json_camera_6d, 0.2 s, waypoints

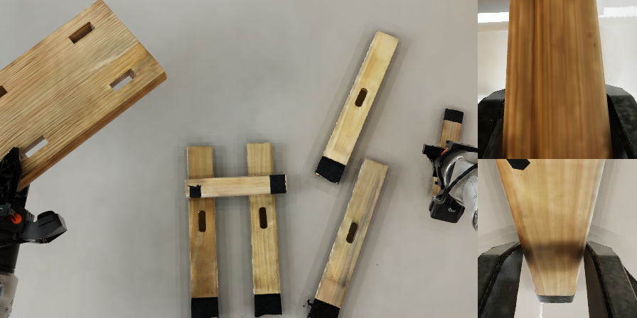R 290 -2 974, 11 -17 98, -97 -22 7, 26. L -267 0 848, 14 -95 29, 0 29 96, 26. Camera 948, 0 -28 -96
{"right": {"position": [0.290, -0.002, 0.974], "rotation": [-0.203, 0.961, 0.188, -0.973, -0.219, 0.070], "gripper": 0.026}, "left": {"position": [-0.267, 0.000, 0.848], "rotation": [0.991, 0.131, -0.034, -0.005, 0.288, 0.958], "gripper": 0.026}}

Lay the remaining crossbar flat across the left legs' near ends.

{"right": {"position": [0.292, -0.003, 0.973], "rotation": [-0.193, 0.962, 0.194, -0.975, -0.210, 0.075], "gripper": 0.000}, "left": {"position": [-0.267, 0.000, 0.848], "rotation": [0.991, 0.131, -0.034, -0.005, 0.288, 0.958], "gripper": 0.000}}
